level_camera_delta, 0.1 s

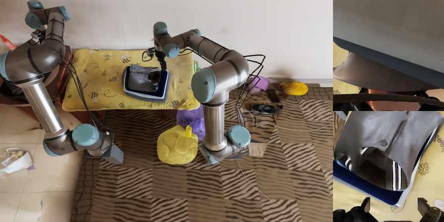R -35 964 793, -1 100 1, -30 -1 95, 88. L -796 956 898, -13 95 -30, -92 0 39, 87. Camera 1168, 0 91 42, 100 0 0

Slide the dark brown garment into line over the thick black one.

R500500500500500500499 L496499493500500500500
